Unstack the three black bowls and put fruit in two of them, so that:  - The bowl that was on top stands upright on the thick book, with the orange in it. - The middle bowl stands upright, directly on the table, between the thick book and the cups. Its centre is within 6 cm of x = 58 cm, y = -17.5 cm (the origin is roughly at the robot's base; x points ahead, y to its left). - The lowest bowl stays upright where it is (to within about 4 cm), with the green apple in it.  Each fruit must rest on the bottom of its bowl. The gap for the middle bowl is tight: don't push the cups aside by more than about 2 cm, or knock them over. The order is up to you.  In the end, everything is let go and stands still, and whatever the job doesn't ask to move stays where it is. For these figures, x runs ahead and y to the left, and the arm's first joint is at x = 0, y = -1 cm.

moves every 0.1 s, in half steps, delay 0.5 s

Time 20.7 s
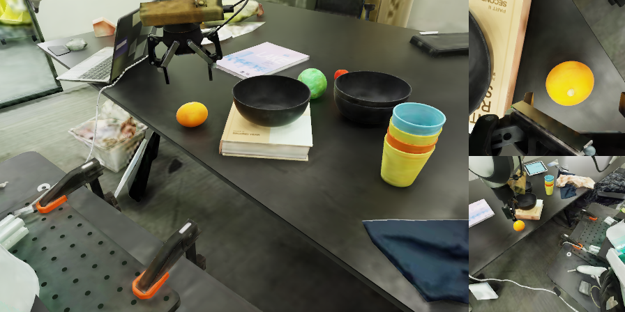C537 R476576415502600501400502491089e454429335

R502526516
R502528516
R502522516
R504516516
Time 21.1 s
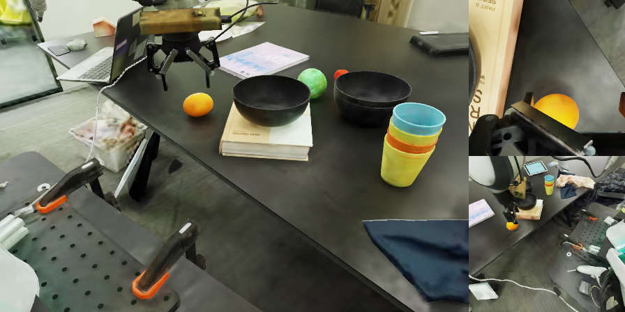C537 R475580415500600500400500490089e454431338

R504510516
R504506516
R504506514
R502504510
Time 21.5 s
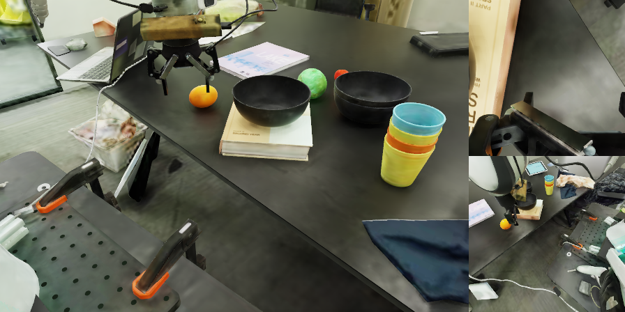C537 R474583415500600500400500490089e455433339

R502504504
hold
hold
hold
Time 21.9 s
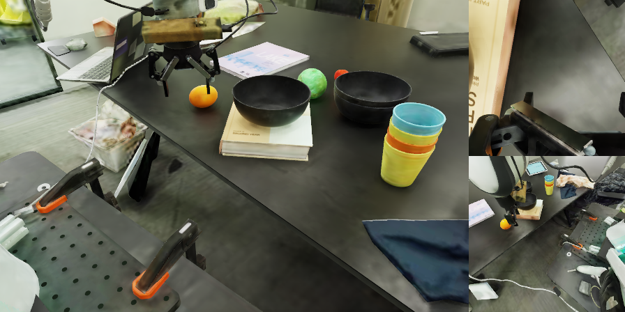C537 R475583417500600500400500490089e455434340

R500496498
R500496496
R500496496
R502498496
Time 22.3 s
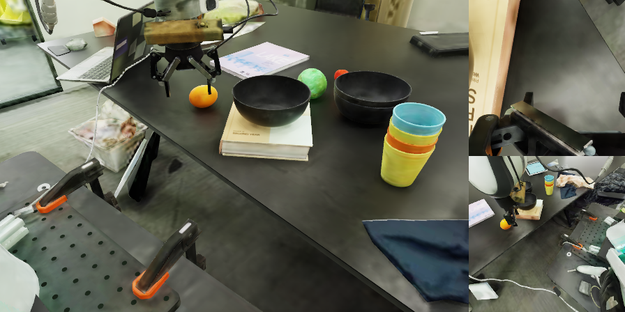C537 R475584418500600500400500490089e456434341

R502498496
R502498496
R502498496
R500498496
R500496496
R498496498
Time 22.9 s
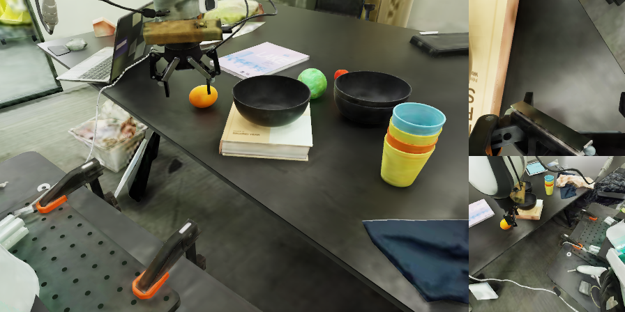C537 R475584418500600500400500490089e455435341

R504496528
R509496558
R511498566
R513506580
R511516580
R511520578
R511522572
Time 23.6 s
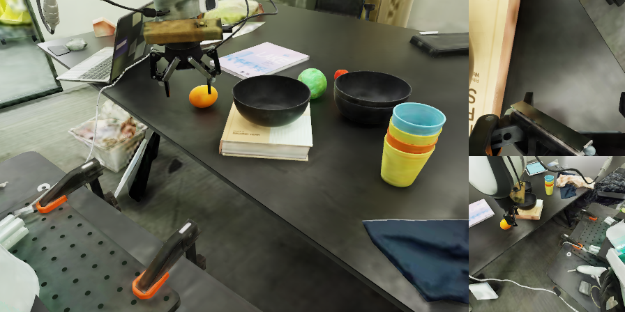C537 R475583419501600500400501491089e455435342

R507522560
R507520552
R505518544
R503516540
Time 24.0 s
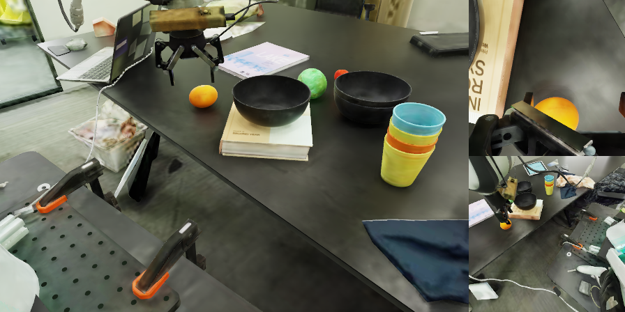C537 R477581429502600500400502490089e455438344

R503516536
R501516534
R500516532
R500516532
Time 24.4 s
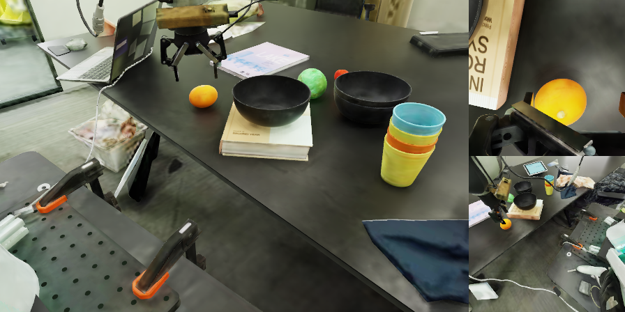C537 R478582436502600500401502490089e456442348

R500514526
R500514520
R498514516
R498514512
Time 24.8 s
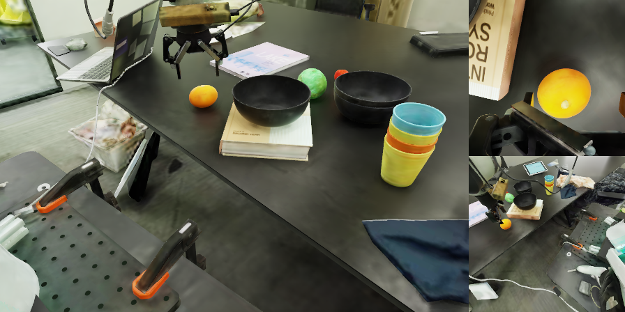C537 R479582439502600500401502490089e456444349

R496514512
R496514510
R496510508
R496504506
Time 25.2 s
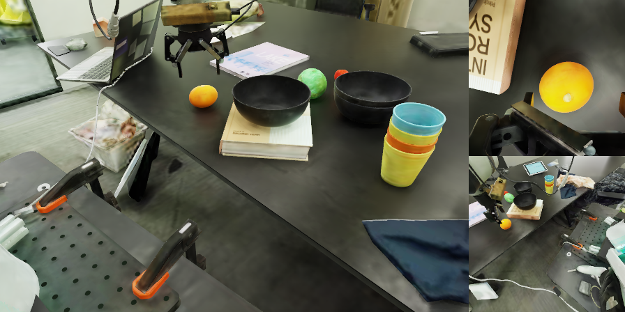C537 R479582441502600500401502490089e456445350

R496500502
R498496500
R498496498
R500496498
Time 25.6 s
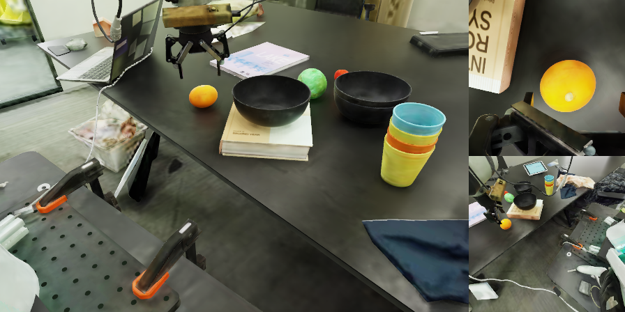C537 R479584442502600500400502491089e457447351

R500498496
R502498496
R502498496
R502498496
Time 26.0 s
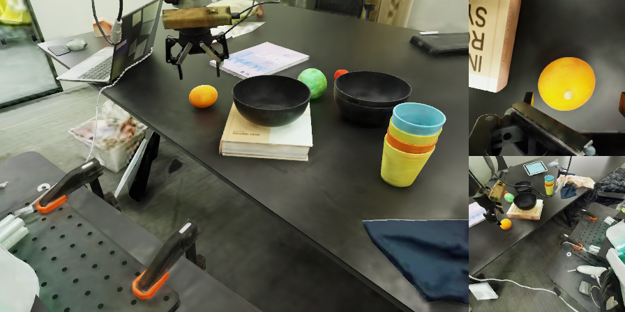C537 R479584443501600500400501491089e457447352

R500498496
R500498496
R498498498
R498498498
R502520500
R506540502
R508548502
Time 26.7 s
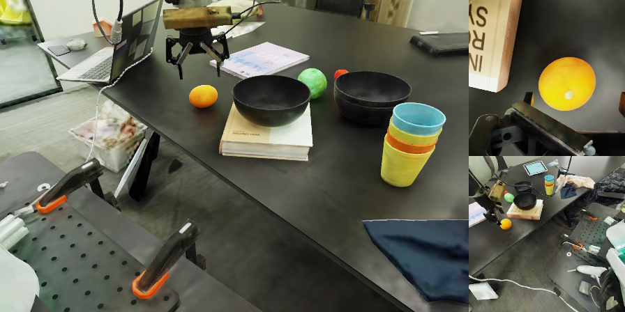C537 R479584443501600500400501491089e457448352

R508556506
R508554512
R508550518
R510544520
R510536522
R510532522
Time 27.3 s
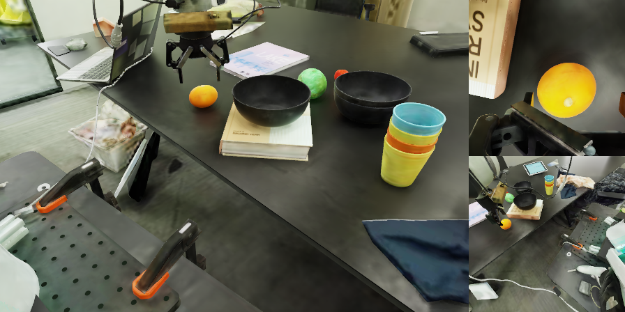C537 R479588441500600498400500491089e458449353

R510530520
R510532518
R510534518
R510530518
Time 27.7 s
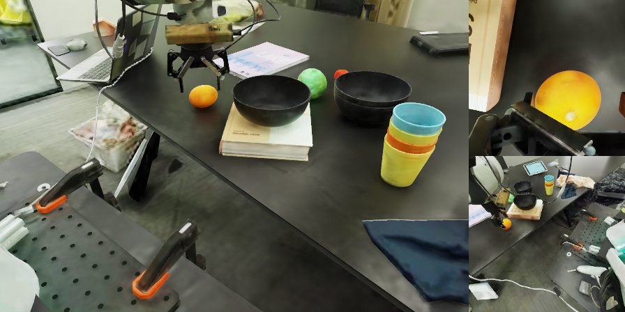C537 R479593440499600498400499491089e458452354

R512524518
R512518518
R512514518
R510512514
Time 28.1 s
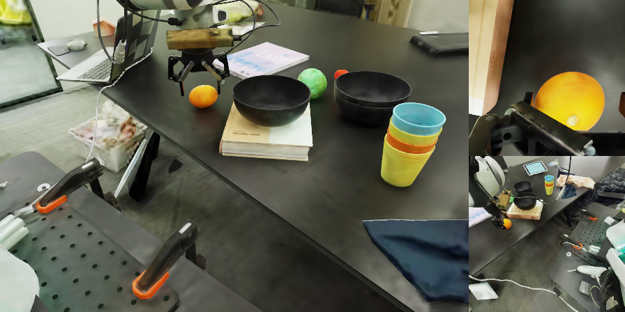C537 R478596441499600498400499491089e459454355

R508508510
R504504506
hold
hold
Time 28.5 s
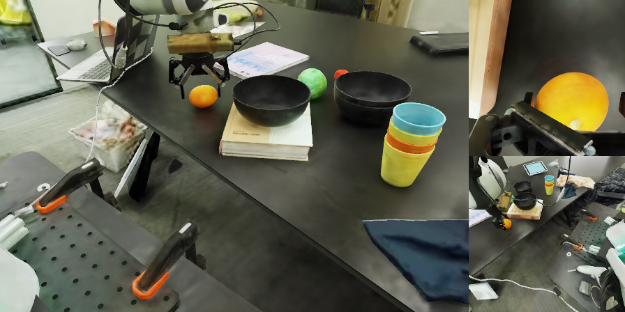C537 R479598442499600499400499491089e459456356

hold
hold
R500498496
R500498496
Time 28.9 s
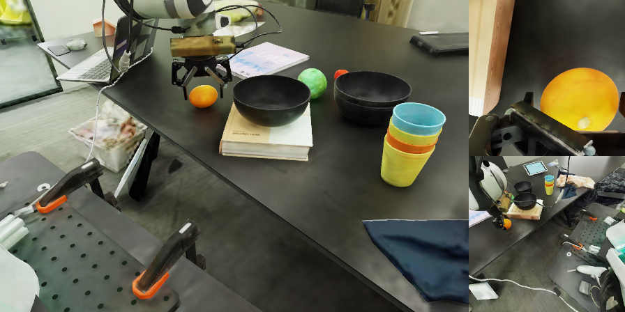C537 R480599443500600500400500491089e459457357

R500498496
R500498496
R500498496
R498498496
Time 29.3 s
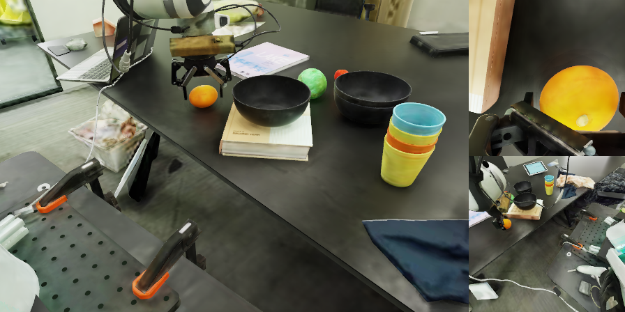C537 R480599443501600500401501490089e459457357

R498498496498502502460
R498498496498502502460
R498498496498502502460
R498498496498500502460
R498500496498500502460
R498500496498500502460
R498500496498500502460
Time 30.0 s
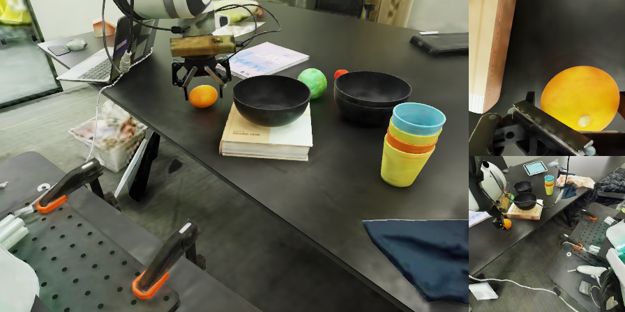C537 R480599443501600500400501490076e459457357

R498500496498500502460
R498500496
hold
hold
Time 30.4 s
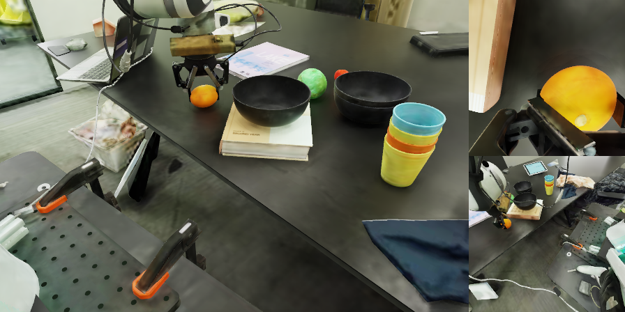C537 R480599443501600500400501490068e459457357

hold
hold
hold
hold
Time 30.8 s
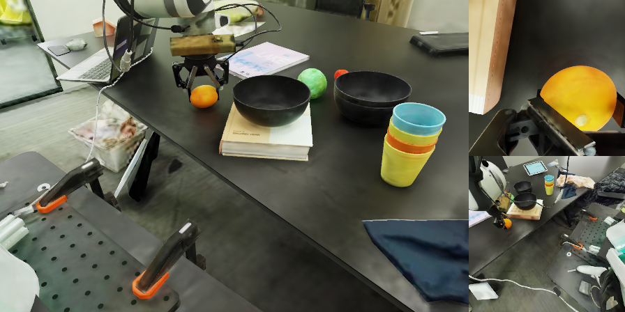C537 R480599443500600499400500491068e459457357

R500470500
R500440500
R508396496
R514362488
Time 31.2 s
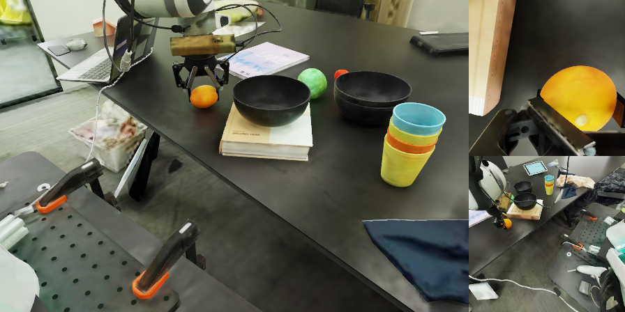C537 R480599443500600499400500491068e459457356

R530346470
R541344451
R559364429
R573386415
R575420411
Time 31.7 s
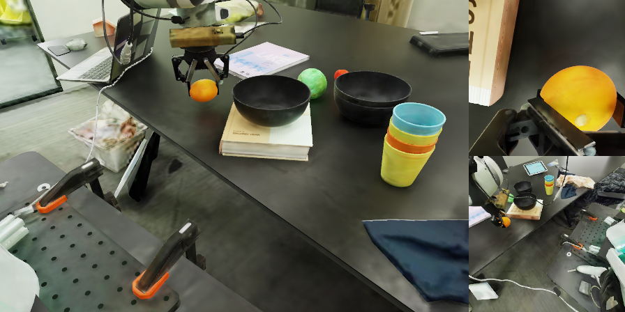C537 R481590444500600499400500491068e459452353

R571446415
R565464421
R537478445
R539486451
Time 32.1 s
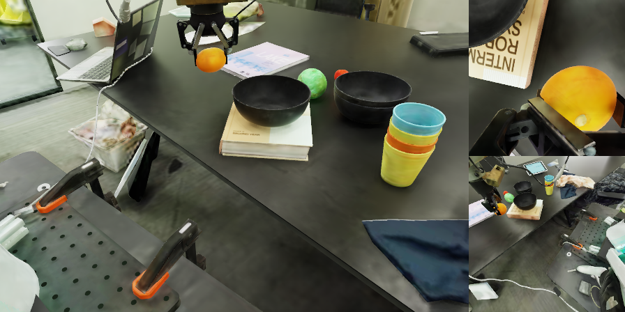C537 R490569438501600498400500491068e460440345

R545492451
R559494443
R569510441506500498490
R571524443508500498490
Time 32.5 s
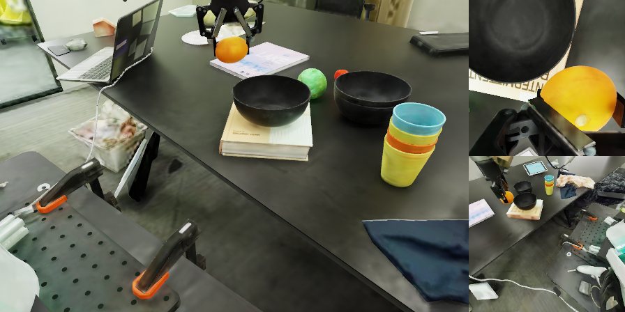C537 R502563426500600498400500491068e462433337

R567536447508500498490
R551556461508500498490
R540568475506500498490
R530576490506498498490
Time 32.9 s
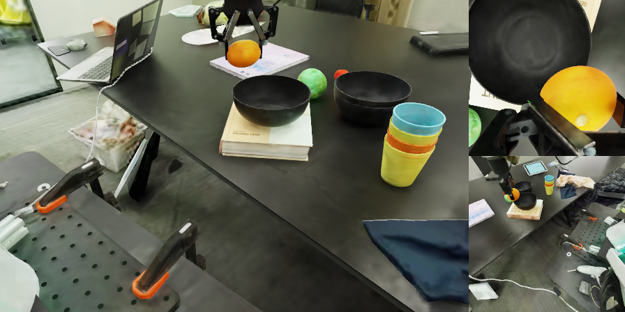C537 R509564418499600496400499491067e464432334

R522560502506498498490
R518554508508498496490
R516546512508500496490
R516540514508500496490
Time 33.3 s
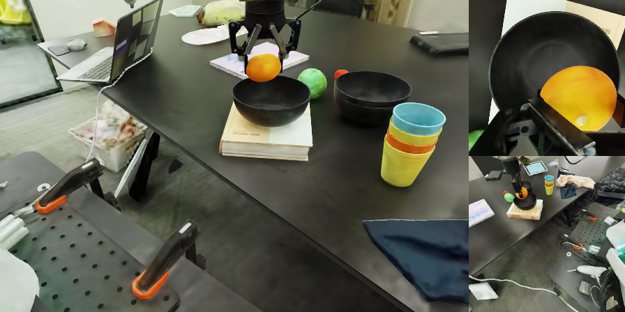C537 R517570409499600497400498491067e468433332

R516538514506500496490
R518530514506500496490
R518526514506500496490
R520524516506500496490
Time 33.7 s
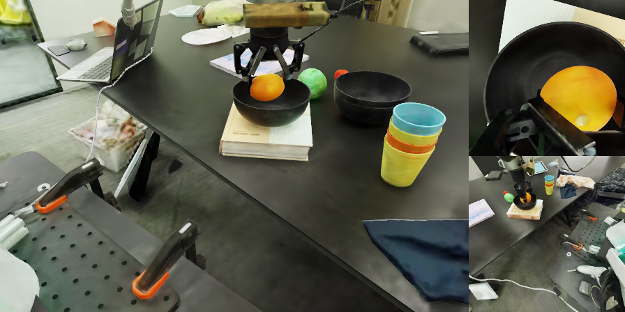C537 R518579408498600497400498491067e471436335

R520524518506500496490
R520524518506500496490
R522524520506500494490
R522518520506500494490
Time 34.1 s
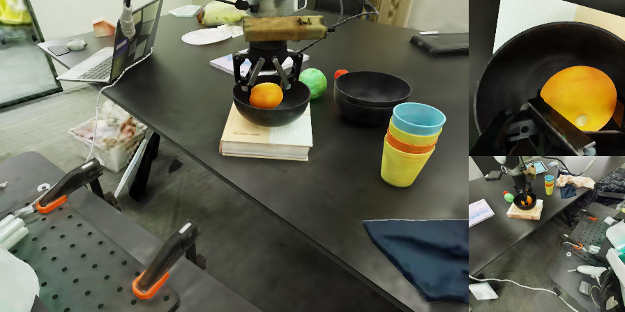C537 R517583407498600497400498491067e472439336

R522512520506500494490
R520508520506500494490
R520504520506500494490
R516504516
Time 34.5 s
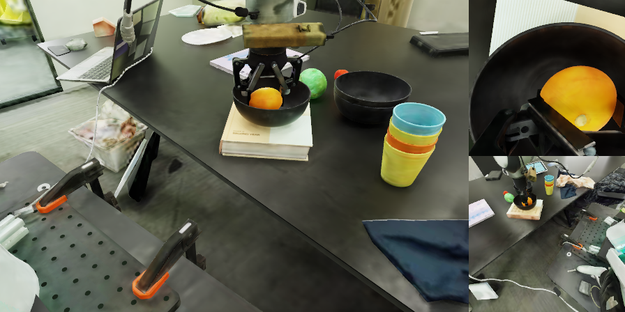C537 R517586407498600497400497491067e473440337

R510504510
R504504506
hold
hold
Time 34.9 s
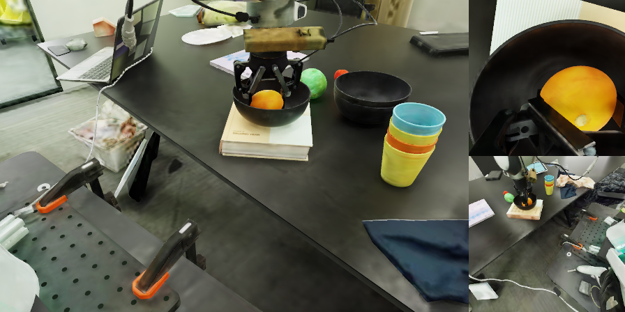C537 R519587408499600499400499491067e473441338

hold
hold
hold
R498498498500498502522
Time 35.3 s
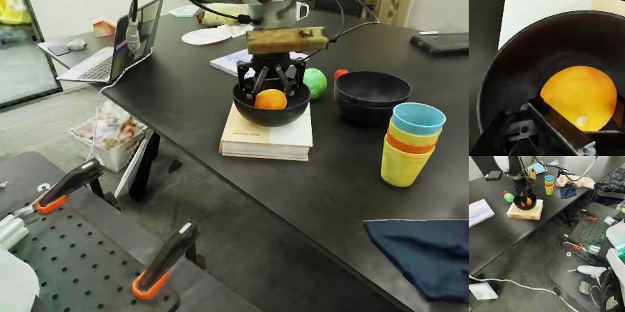C537 R520587409501600500400501491067e473442339

R498498498500498502522
R498498498500500502522
R498498498500500500515
R498498498500500500506
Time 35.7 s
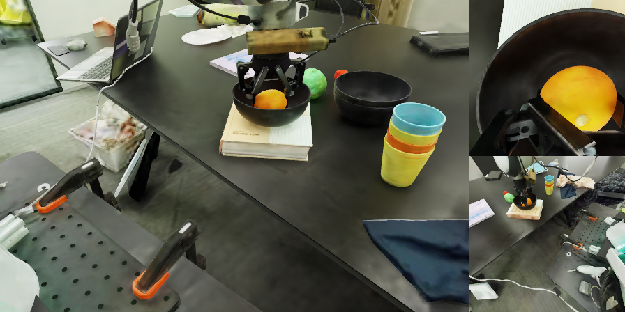C537 R520588410500600500400500491067e473442339

hold
hold
hold
hold
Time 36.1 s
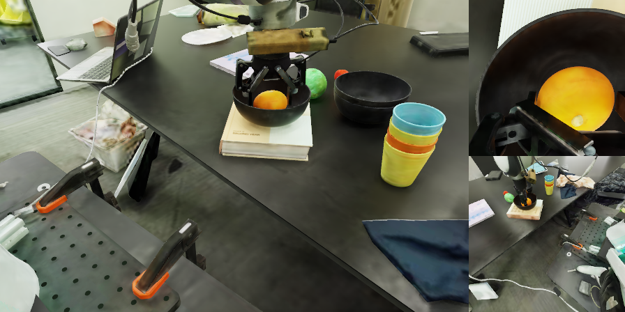C537 R520588410500600500400500490090e473442339

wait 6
R502466498
R504434498
R530400508500500496500
R552380513498500490500
R572396519498500488500
R584420523498500486500
R590448527498502484500
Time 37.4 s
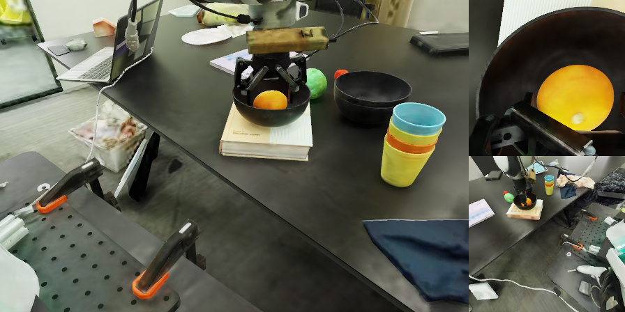C537 R520585410501600501400501491089e472440338

R570476521496502488500
R572490525496502488500
R581500533496502486500
R593504541496502484500
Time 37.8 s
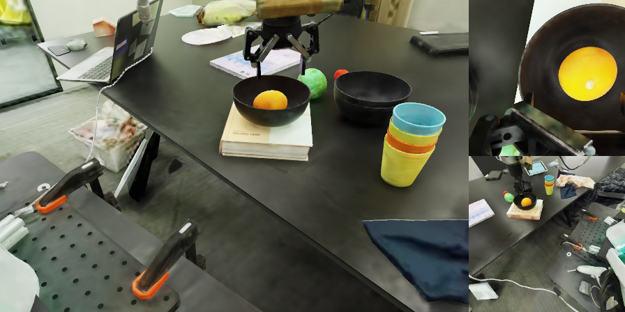C537 R529569414506600502401506490089e471436334

R577510535496502486500
R573522533496502488500
R564532531496502490500
R560536531496504490500
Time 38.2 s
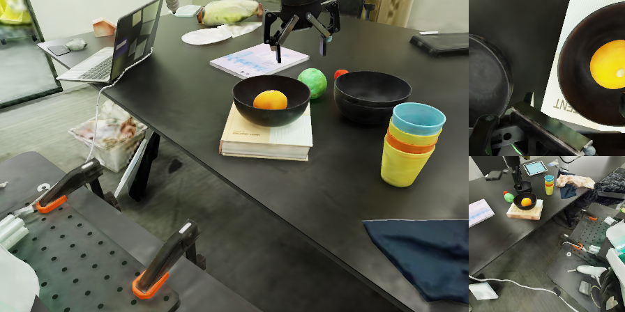C537 R539563416512599503401512490089e471436334

R556536529496504490500
R546530527496502492500
R536530523498502492500
R528530522498502494500
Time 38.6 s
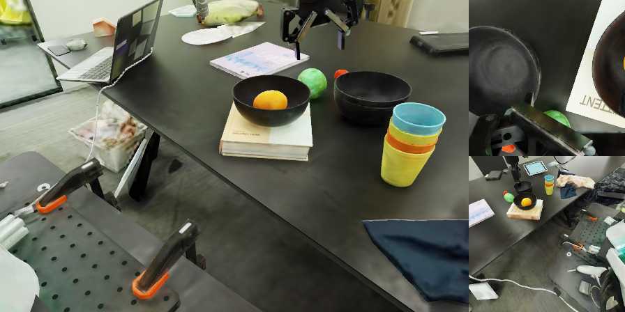C537 R549564419517598503402518490089e474440337

R524530518498502494500
R524530518498502494500
R524530518498502494500
R524530518498502494500
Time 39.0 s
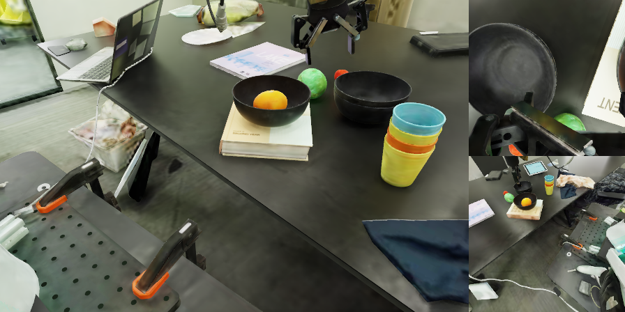C537 R554567421520598503403520490089e476445339

R522526518
R520522516
R518516516
R516512514
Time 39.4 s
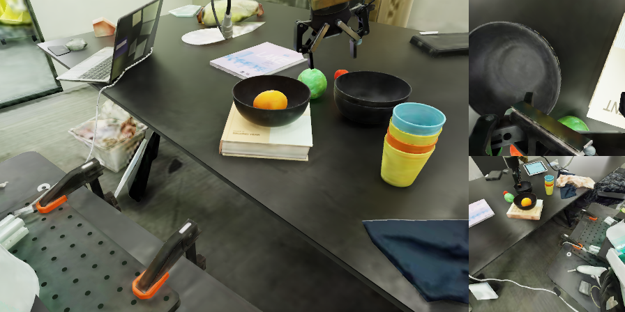C537 R555570421520598502403520490089e477447341

R514510514
R514510514
R512512512
R508510510
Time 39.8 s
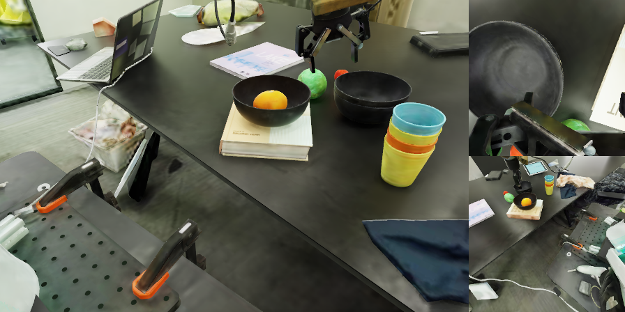C537 R556572421520598502403520490089e478449342

R504506508
R502502504
hold
R500496498
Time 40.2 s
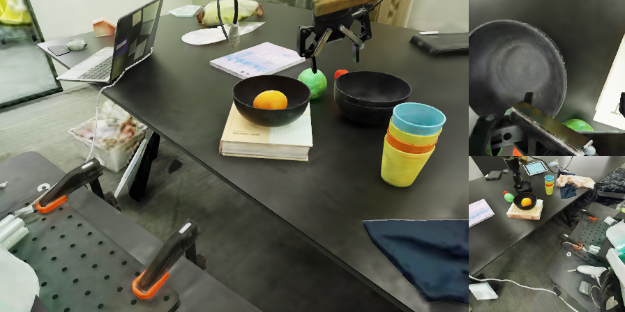C537 R558572422521598502403522490089e478450342

R500496496
R498498496
R496498496
R496498496
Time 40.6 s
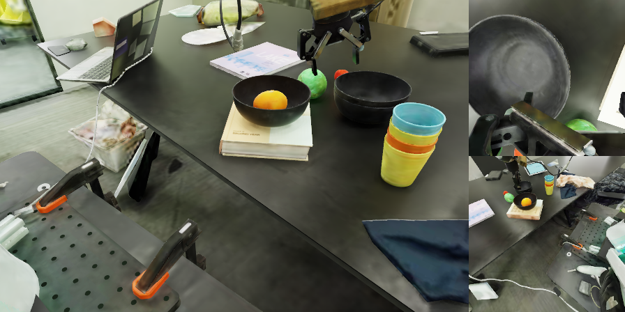C537 R558574424523597501403523491089e478452344

R496498496
R496498496
R496498496
R500516496500500502460
R504530496500500502460
R506536496500500502460
R510542498502500500460
R512540502502500500468
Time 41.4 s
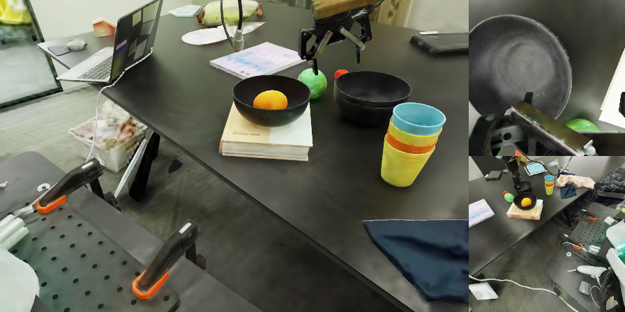C537 R559573424523597501403523491089e478452344

R512536504502500500478
R512532504502500500488
R512522508
R514520508
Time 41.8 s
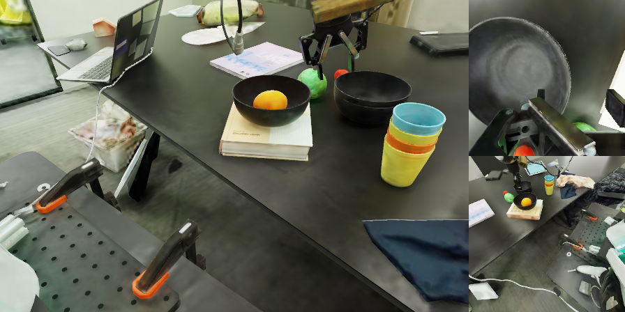C537 R559576423522597501403522491057e479453344

R516520510
R516524510
R516524510
R514520510
